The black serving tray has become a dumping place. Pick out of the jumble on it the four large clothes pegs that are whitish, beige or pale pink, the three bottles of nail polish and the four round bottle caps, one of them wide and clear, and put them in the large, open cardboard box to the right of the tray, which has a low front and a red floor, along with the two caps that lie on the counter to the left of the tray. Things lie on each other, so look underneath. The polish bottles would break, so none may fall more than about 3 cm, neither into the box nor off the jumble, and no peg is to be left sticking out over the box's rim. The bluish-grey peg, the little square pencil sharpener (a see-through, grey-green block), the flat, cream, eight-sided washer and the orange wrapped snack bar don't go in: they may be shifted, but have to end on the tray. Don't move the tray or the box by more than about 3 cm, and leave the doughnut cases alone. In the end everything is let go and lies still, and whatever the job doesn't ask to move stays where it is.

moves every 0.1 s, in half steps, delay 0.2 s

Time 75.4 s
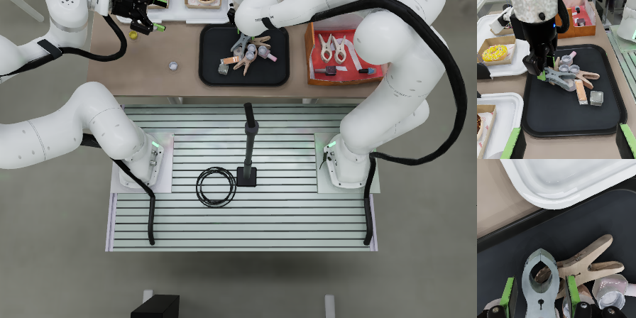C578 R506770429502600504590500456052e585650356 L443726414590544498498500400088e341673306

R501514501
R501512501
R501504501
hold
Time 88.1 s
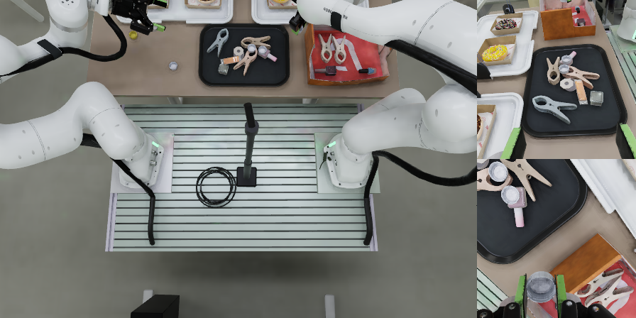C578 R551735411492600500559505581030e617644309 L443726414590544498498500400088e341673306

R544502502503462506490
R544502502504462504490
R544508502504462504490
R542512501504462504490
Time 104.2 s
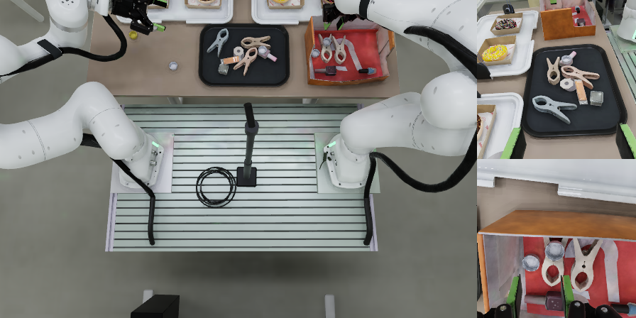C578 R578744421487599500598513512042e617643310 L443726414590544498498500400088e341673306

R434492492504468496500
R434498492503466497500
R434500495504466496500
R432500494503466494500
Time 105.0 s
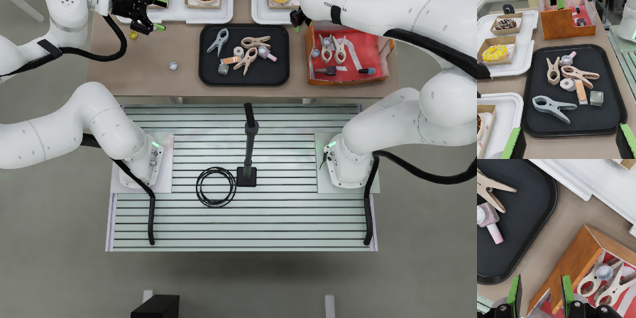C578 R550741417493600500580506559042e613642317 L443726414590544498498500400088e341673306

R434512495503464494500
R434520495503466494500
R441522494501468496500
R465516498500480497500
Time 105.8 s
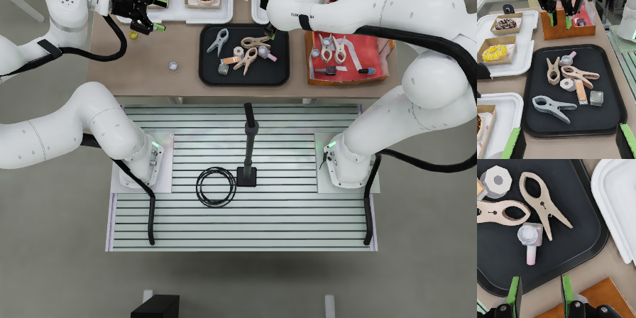C578 R528747414498600500549501587042e604641328 L443726414590544498498500400088e341673306

R486508503501492499500
R489506500501494499500
R489508500501492499500
R486510500500492500500
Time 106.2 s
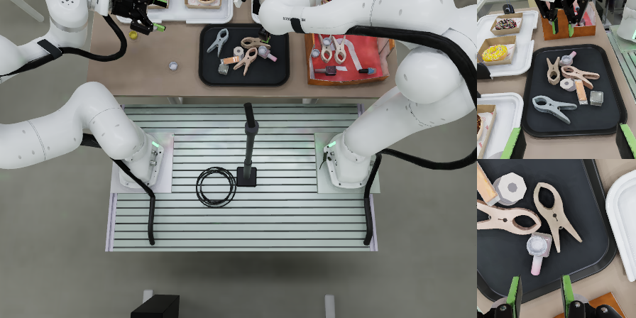C578 R525750414500600500542500591042e602641331 L443726414590544498498500400088e341673306

R487510501500494500500
R487508498500494500500
R487508498500494500500
R493504501
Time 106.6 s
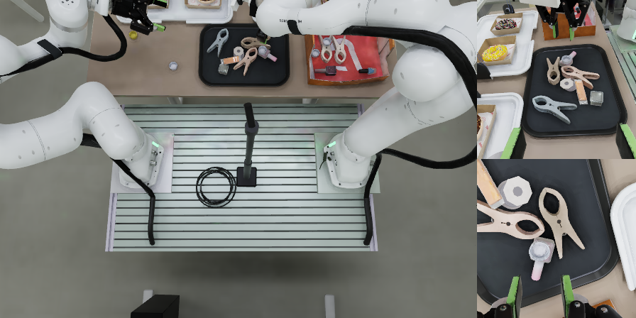C578 R522752413500600500537500593042e600641332 L443726414590544498498500400088e341673306

hold
hold
hold
hold
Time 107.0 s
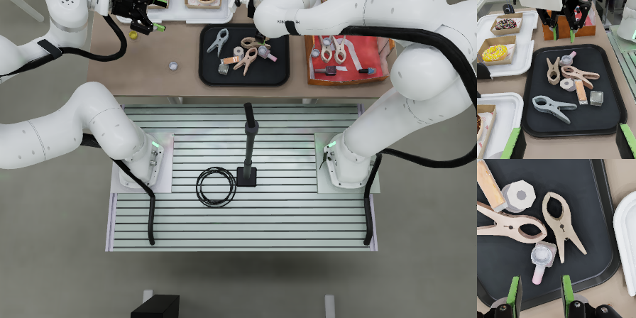C578 R522752413500600500536500593042e599642334 L443726414590544498498500400088e341673306

R500530500
R500556500
R499566501
R499544501
R500528500
R500526500
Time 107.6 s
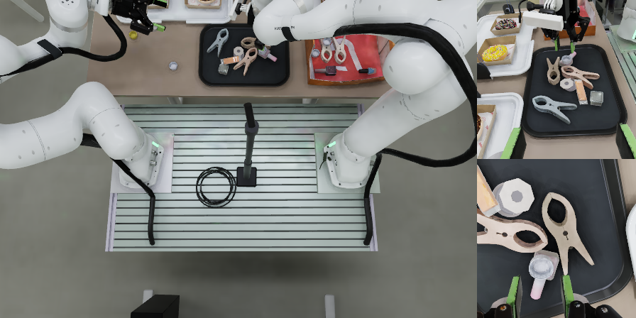C578 R522763413500600500536500593042e596642337 L443726414590544498498500400088e341673306

R499526501
R499520501
R500514500
R500514500
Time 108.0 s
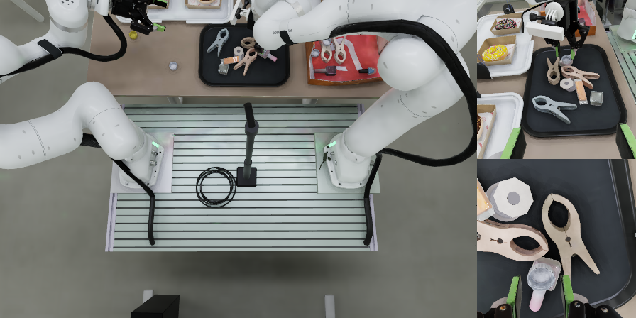C578 R521768413500600500536500593042e594643339 L443726414590544498498500400088e341673306

R499516501
R499516501
R500512500
R500506500
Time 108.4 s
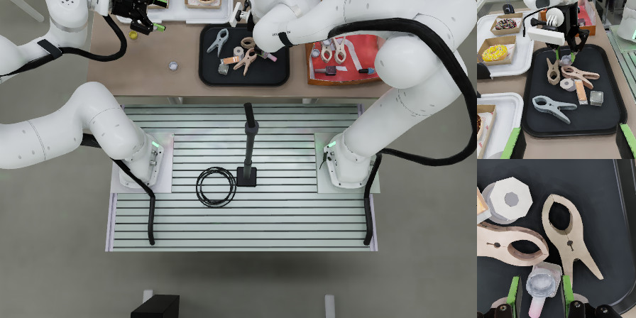C578 R521771413500600500536500593042e593643340 L443726414590544498498500400088e341673306

hold
hold
hold
R500500500501500499460
R500500500500500500460
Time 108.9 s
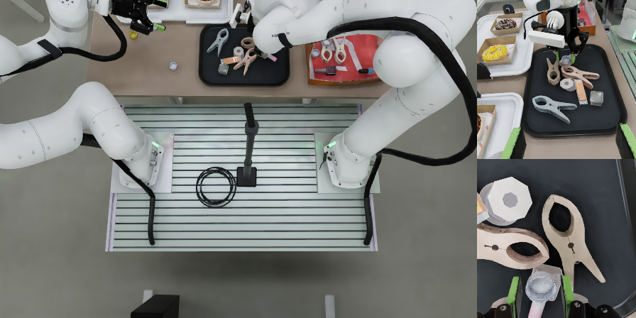C578 R521772413500600500536500593042e592643340 L443726414590544498498500400088e341673306

R500500500500500500460
R500500500500500500469
R500500500500500500469
R500500500500500500469
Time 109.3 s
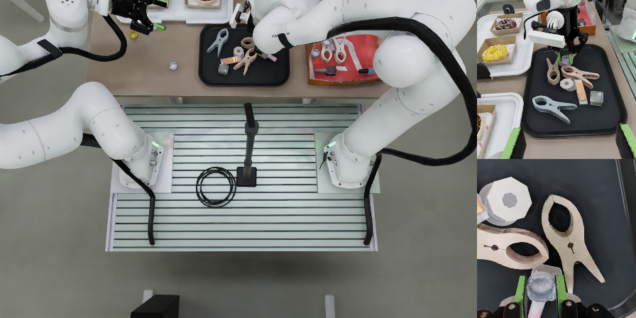C578 R521772413500600500536500593030e593643340 L443726414590544498498500400088e341673306

R500482500
R500464500
R504426499
R509404497
R534396495
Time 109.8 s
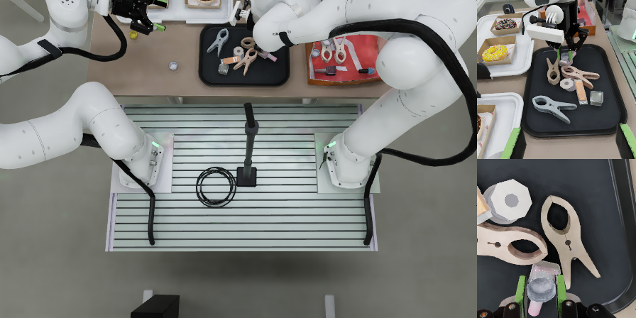C578 R521765414500600500536500593030e596643337 L443726414590544498498500400088e341673306

R558404494
R542448495
R511486497
R492512497
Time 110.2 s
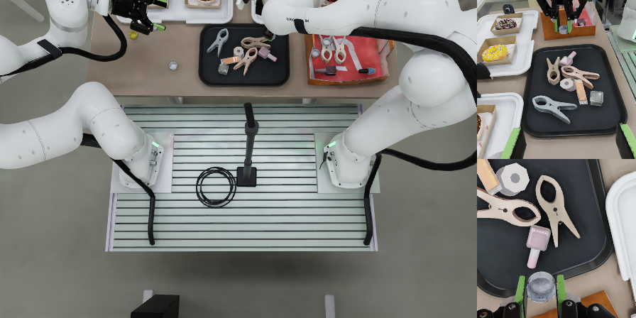C578 R530745413500600501536500593030e604641329 L443726414590544498498500400088e341673306

R496506501
R500494500
R501496499
hold
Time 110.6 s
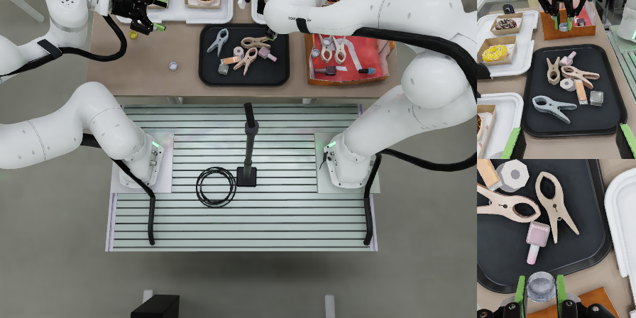C578 R529747413500600500536500593030e605641328 L443726414590544498498500400088e341673306

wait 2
R528492503500514500490
R556484506500530500490
R575480508500534500490
R569484508501532499490
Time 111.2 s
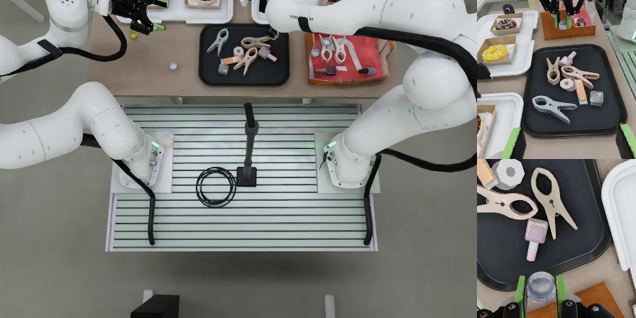C578 R534745414500600499546501589030e607641326 L443726414590544498498500400088e341673306

R565490509501532499490
R569492511501534499490
R572492508500534500490
R571494507501532499490
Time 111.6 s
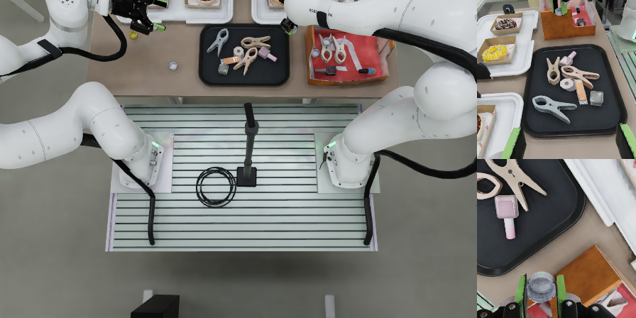C578 R549742416500600500567500574030e612642319 L443726414590544498498500400088e341673306

R569498508501532499490
R569500508501532499490
R571502509500534500490
R571502509501534499490
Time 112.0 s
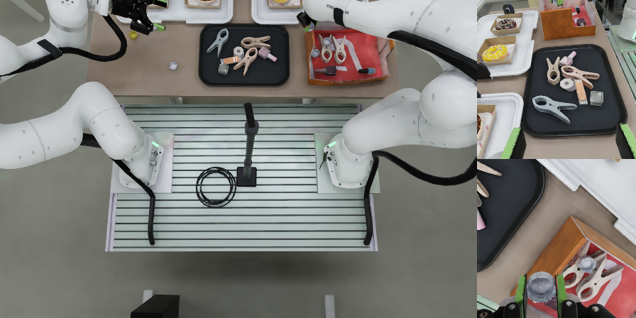C578 R563741417500600500584500555030e615643313 L443726414590544498498500400088e341673306

R571500509501532499490
R569500508501532499490
R571504509500532500490
R569508508500532500490
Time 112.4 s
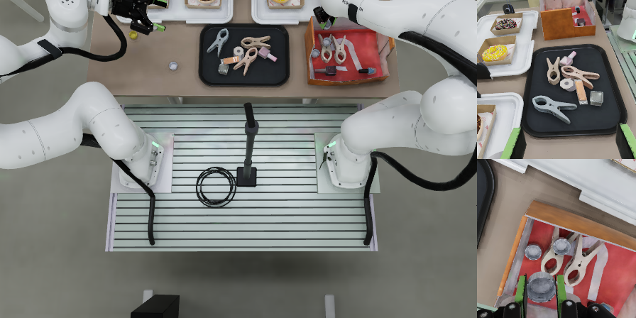C578 R578741420500600500595500532030e616643309 L443726414590544498498500400088e341673306

R564522508501530499490
R558534508501528499490
R540556506501518499490
R524568507501510499490
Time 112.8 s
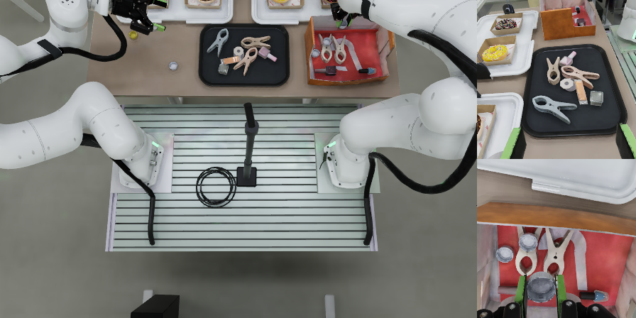C578 R591745421500600500600501509030e615643309 L443726414590544498498500400088e341673306

R514570506501508499490
R510538504
R507528504
R501532501
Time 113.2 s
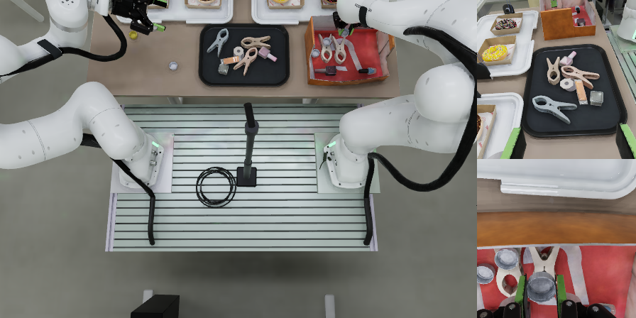C578 R595757422500600500600500502030e613642314 L443726414590544498498500400088e341673306

R501544501
R501536504
R501522504
R501520501
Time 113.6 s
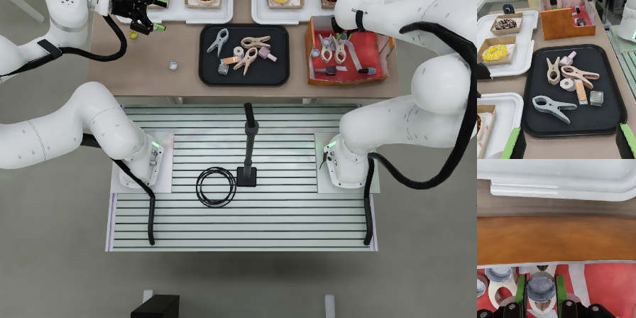C578 R595764422500600500600500503030e612642317 L443726414590544498498500400088e341673306

R501518501
R501516501
R501514501
R500516500
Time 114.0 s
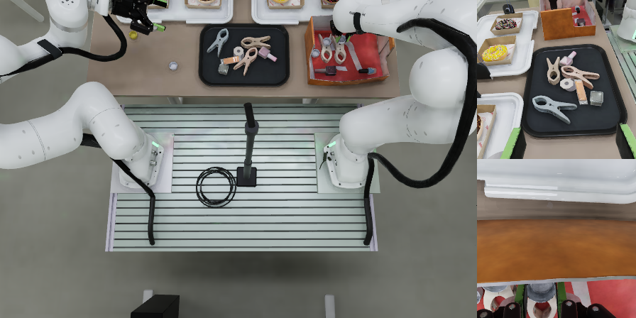C578 R595767422500600500600500503030e611641320 L443726414590544498498500400088e341673306

R499514501
R500508503
hold
hold
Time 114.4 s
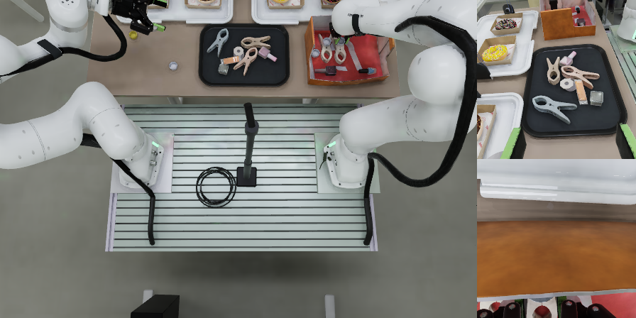C578 R595770422500600500600500503030e611641321 L443726414590544498498500400088e341673306

hold
hold
R500500500500500500514
R500500500500500500511
R500500500500500500511
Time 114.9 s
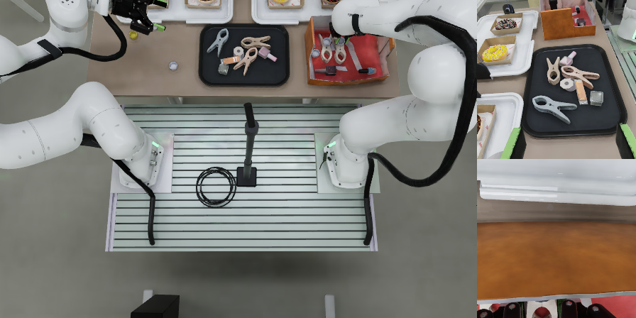C578 R595770422500600500600500503030e611641322 L443726414590544498498500400088e341673306

R500498500500500500505
R500452500
R500404500
R490374493499496499500
